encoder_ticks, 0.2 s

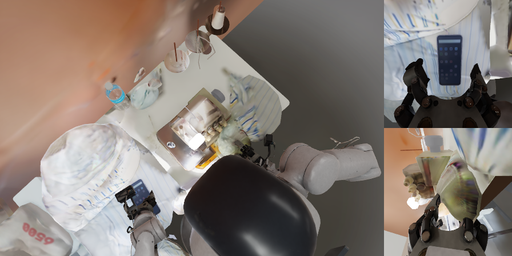R joints -129 -46 53 -103 4 -43 -52, 183 -250 51, 98 0 -18, -18 0 -98, 38. L joints 94 -40 -61 -134 58 36 -61, 303 209 101, 49 -9 -87, -21 -98 -2, 102. Camera 194 19 1269, 14 -14 -98, -71 -71 0
579,1528,2651,879,2094,1562,1453,38,3116,1596,1358,526,2704,2461,1356,102

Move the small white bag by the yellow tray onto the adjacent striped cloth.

542,1551,2661,831,2076,1573,1428,0,3116,1596,1358,526,2704,2461,1356,102
